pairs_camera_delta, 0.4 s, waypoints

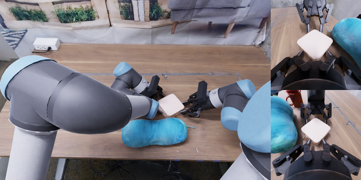R 235 85 865, -59 31 75, 30 -77 56, 42. L 137 77 906, 69 58 43, -30 77 -56, 85. Camera 795, 0 -58 -81

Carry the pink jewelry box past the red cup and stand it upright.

R: position x=-1 y=-21 z=-30 rotation rx=+0.1 ry=-0.1 rz=-0.1 | L: position x=+1 y=-19 z=-30 rotation rx=-0.2 ry=+0.0 rz=+0.2
